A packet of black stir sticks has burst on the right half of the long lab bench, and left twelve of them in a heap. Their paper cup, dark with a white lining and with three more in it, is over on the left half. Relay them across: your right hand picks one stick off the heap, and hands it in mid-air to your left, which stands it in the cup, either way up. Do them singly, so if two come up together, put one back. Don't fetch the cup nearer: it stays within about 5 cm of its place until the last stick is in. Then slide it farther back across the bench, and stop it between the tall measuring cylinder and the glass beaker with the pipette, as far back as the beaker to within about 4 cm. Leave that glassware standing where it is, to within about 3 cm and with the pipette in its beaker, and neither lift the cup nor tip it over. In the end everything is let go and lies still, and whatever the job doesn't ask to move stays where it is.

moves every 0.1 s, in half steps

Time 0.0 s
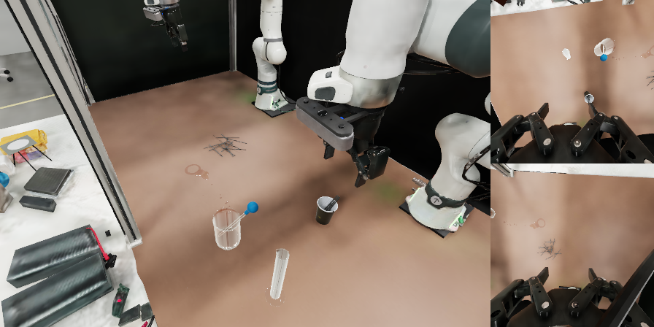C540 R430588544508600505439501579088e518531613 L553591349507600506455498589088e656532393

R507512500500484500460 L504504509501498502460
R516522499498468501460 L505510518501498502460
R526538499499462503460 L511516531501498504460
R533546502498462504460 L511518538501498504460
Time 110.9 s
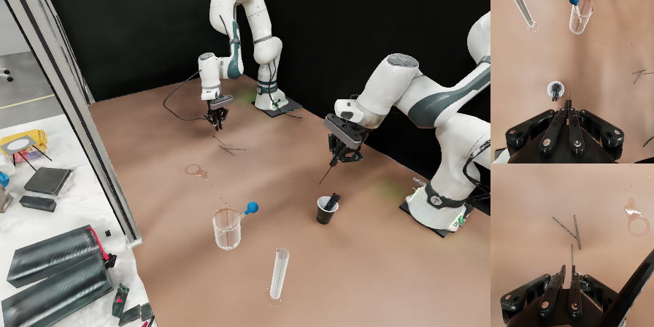C540 R467681530509599488420500439016e491540622 L574637410478597506447482583002e701535426

R482530512510498508500 L521502478486496493499
R486516505504500507500 L511500488491498497498
R489514502504500507500 L509500489491498497499
R492518503507498507500 L511502488489498495499
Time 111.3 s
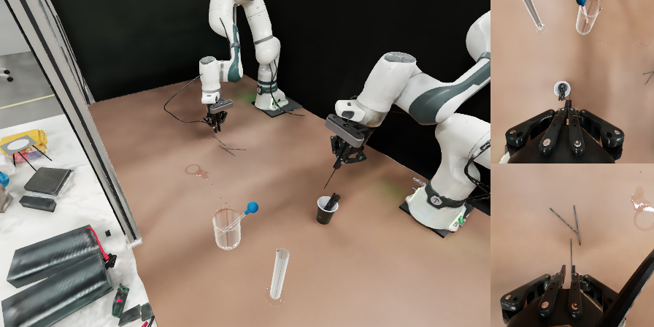C540 R465685532505600493421500439016e490541618 L577638407481598499446490583002e702536428

R492520503509498506500 L513502484487498495498
R493516500508500504500 L510500490488498496499
R493510500 L507500493493498497499
R496512498502500503500 L507500493496498498499
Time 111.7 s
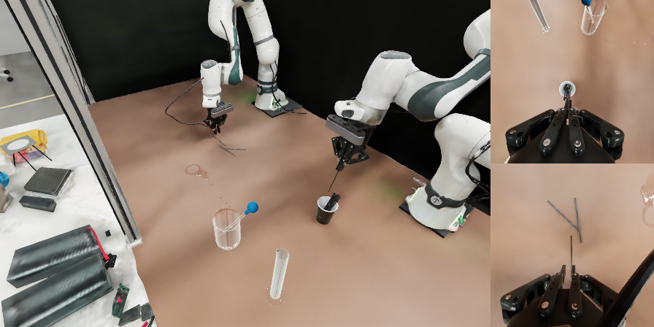C540 R464688533502600498421501438016e489542615 L578638405483598493445496583002e702537431

R496514498502500503500 L507500488493498497499
R498516497505500504500 L508500487492498496499
R498514497 L507500493493498497499
R496506498 L504498495
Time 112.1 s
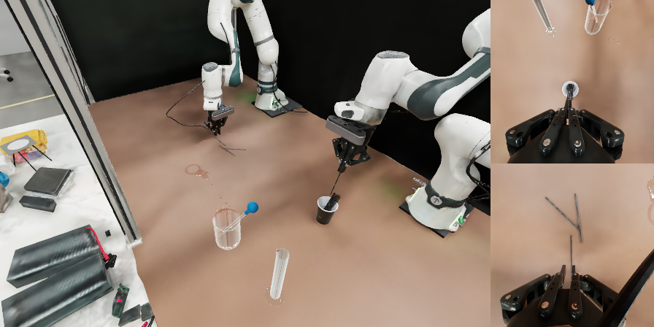C540 R464690533501600500421501438016e488543613 L579638404485598489444500583002e702538432

R496502498 L503498498
L503500498
hold
hold
hold
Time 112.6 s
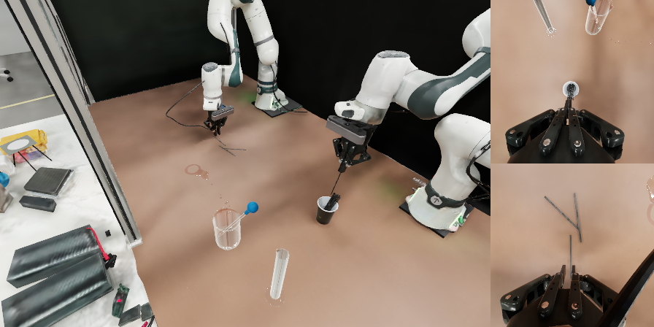C540 R463690532501600500421501438016e488543613 L580638403485598489444501583002e703538432

hold
hold
hold
R499516498500498500500 L497524495
R496530498 L494548492503500501499
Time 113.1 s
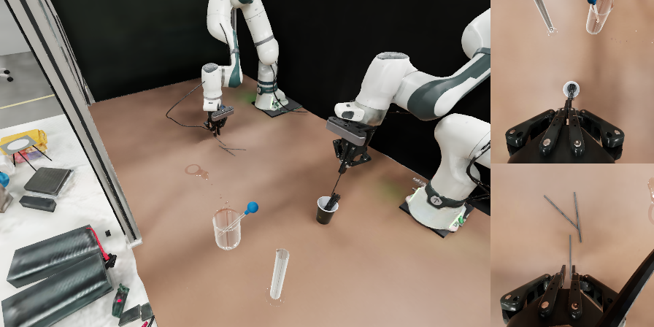C540 R463692532501600500422501438016e487544612 L580641403485598488444501583002e701537432

R498530497 L488570489
R496516498 L484574491
R497506499 L485562496
R500506500501500502495 L487560495
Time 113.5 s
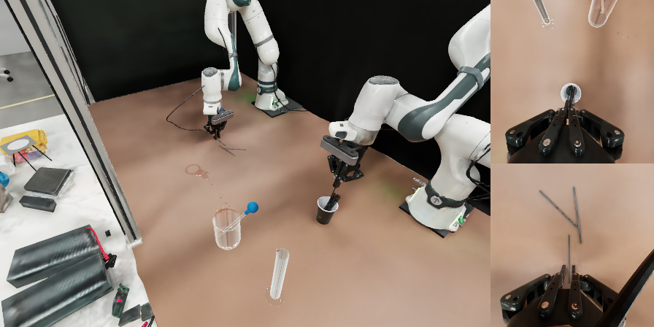C540 R463695532501600500422501438016e484547611 L578653401485598490444500583002e691533428

R500506500500500500495 L486564493
R500504500498500501495 L489550495
L491536497
R501504502 L492522496
